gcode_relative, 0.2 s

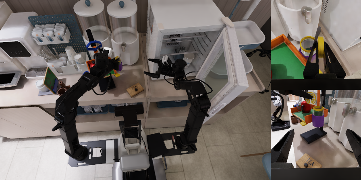R 394 -136 255, 38 92 5, 93 -38 1, 99. L 437 46 291, 82 -45 -35, -45 -89 7, 9. Camera -162 -17 917, 51 -4 -86, -10 -100 -2

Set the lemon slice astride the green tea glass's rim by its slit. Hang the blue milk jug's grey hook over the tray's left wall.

T1 G91 G1 X-1.6 Y0.7 Z-0.2 A-0.1 B0.2 C0.4 S99.8
T2 G91 G1 X4.9 Y3.2 Z-0.8 A1.8 B0.3 C1.5 S0.0
